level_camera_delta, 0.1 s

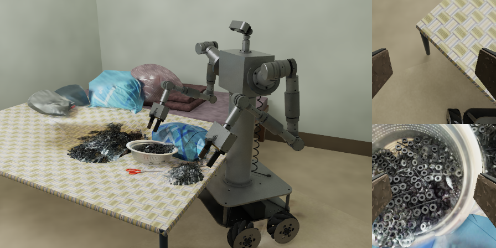R -217 745 1960, -38 87 -32, -53 8 84, 78. L 86 632 1282, -53 82 -19, -36 -1 93, 78. Camera 902, 0 34 94, 100 0 0

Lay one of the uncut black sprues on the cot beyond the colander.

R506508457511490489500
